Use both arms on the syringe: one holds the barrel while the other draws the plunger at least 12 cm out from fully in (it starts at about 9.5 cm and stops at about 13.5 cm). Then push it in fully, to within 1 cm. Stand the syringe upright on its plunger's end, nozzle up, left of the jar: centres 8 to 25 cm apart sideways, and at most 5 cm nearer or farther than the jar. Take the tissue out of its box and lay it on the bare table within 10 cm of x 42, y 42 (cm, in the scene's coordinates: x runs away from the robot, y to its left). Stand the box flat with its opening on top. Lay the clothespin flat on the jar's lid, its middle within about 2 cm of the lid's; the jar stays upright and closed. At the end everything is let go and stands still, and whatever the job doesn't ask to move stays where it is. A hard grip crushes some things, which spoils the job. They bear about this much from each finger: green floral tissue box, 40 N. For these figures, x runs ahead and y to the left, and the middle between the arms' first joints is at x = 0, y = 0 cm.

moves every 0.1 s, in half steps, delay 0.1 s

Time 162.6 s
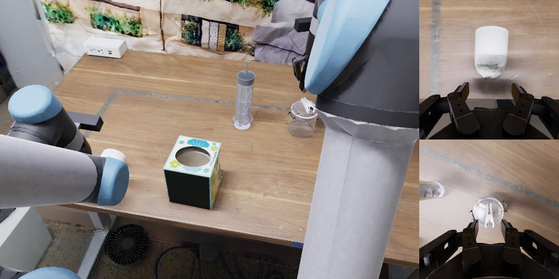C545 R567641440500600500598500520040 L427664381505597524598500479070

done
